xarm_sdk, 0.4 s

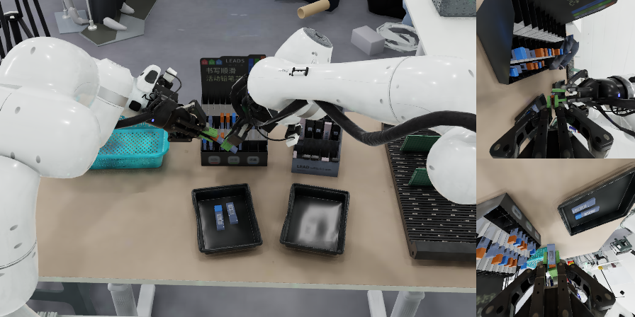R 565 102 132, 5 52 -85, -97 23 8, 15. L 573 145 146, 4 -85 -53, -6 -53 85, 6. Camera -405 53 968, 74 2 -68, 3 -100 0
right.set_servo_cartesian([564.6, 102.4, 131.6, 174.8, 31.2, -106.0])
right.set_gripper_position(156)
left.set_servo_cartesian([573.2, 145.3, 145.8, 122.0, -4.0, 0.2])
left.set_gripper_position(63)

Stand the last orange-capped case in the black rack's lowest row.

right.set_servo_cartesian([563.7, 101.7, 132.4, 174.7, 31.2, -105.9])
right.set_gripper_position(314)
left.set_servo_cartesian([574.1, 144.0, 146.0, 121.9, -4.1, 0.1])
left.set_gripper_position(0)
